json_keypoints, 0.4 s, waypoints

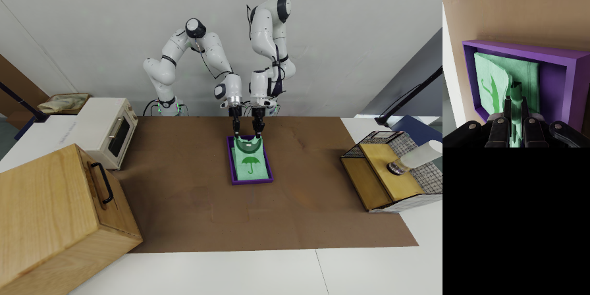R 430 99 76, 77 6 -64, -64 0 -77, 12. L 430 219 83, 60 4 -80, 79 12 60, 12. Camera 1017 -31 799, -58 4 -82, 2 100 4
{"right": {"points": [337.7, 91.5, 153.1, 439.8, 98.9, 88.6, 419.5, 98.8, 64.2]}, "left": {"points": [357.2, 213.7, 178.4, 442.0, 220.9, 92.3, 417.1, 217.2, 73.2]}}

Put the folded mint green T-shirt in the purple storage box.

{"right": {"points": [324.8, 86.2, 141.0, 425.4, 92.9, 75.2, 413.1, 92.8, 59.4]}, "left": {"points": [340.9, 204.5, 165.7, 423.0, 208.9, 77.7, 407.3, 206.5, 65.2]}}
